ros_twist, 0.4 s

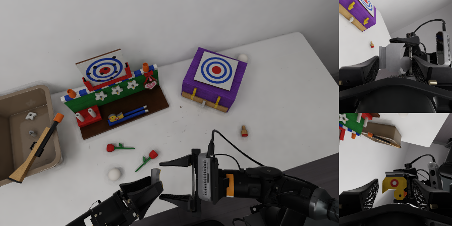R 181 -13 250, 35 92 -19, -91 28 -30, 66. L 178 20 254, 29 -94 -18, -39 -28 88, 56. Camera 130 -7 767, 37 -11 -92, -30 -96 0

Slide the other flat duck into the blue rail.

right_twist: {linear: {x: 0.003, y: 0.012, z: -0.002}, angular: {x: 0.00, y: 0.00, z: 0.00}}
right_gripper: {position: 0.066}
left_twist: {linear: {x: 0.000, y: 0.000, z: 0.000}, angular: {x: 0.00, y: 0.00, z: 0.00}}
left_gripper: {position: 0.046}
